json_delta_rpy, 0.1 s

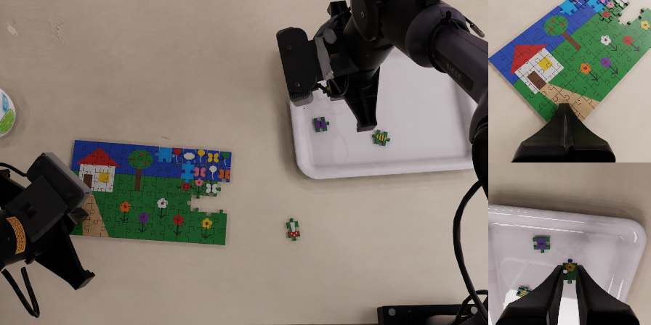R 331 -186 44, 0 0 -100, 98 20 0, 13. L 150 136 15, 33 -41 -85, -74 -67 3, 0. Camera -6 4 836, 28 -9 -96, 2 -100 9

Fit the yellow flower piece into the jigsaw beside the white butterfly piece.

{"right": {"position": {"x": -0.6, "y": 0.8, "z": 0.7}, "rotation": {"roll": 0.0, "pitch": 0.0, "yaw": -0.7}, "grip": 0.07}}
